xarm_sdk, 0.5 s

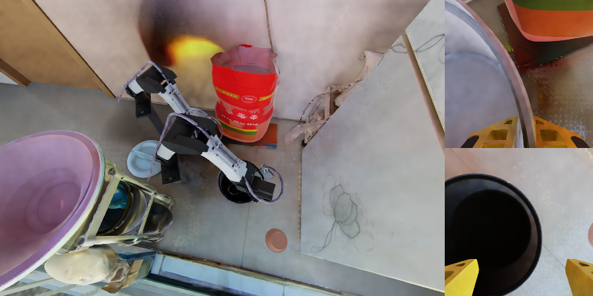R 288 -471 255, 33 4 -94, 13 -99 0, 73. L 228 -100 203, 37 37 -85, 54 -83 -13, 7. Camera 103 -595 1050, 17 41 -90, 88 -47 -5
right.set_servo_cartesian([288.3, -471.2, 255.4, 179.9, -19.6, 7.7])
right.set_gripper_position(660)
left.set_servo_cartesian([227.9, -100.3, 203.3, -171.3, -30.4, 28.5])
left.set_gripper_position(61)

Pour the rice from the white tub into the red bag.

right.set_servo_cartesian([288.4, -471.3, 255.4, 179.8, -19.7, 7.9])
right.set_gripper_position(663)
left.set_servo_cartesian([226.9, -89.4, 123.9, -164.7, -30.0, 26.4])
left.set_gripper_position(0)
